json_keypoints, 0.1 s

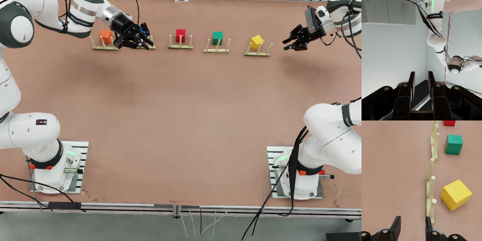R 562 -517 128, 0 69 -72, 100 0 0, 36. L 385 127 320, -65 -76 0, 76 -65 1, 24. Camera -315 0 1169, 40 -1 -91, 2 -100 2
{"right": {"points": [561.4, -599.9, 214.6, 533.9, -516.7, 128.1, 590.0, -516.9, 128.1]}, "left": {"points": [462.6, 218.5, 319.1, 401.7, 112.9, 319.9, 368.4, 141.1, 319.3]}}

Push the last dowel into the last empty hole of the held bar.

{"right": {"points": [559.6, -599.3, 215.9, 531.9, -515.5, 129.8, 588.4, -515.8, 129.9]}, "left": {"points": [463.1, 218.5, 319.1, 402.1, 112.8, 320.4, 368.5, 141.5, 319.8]}}
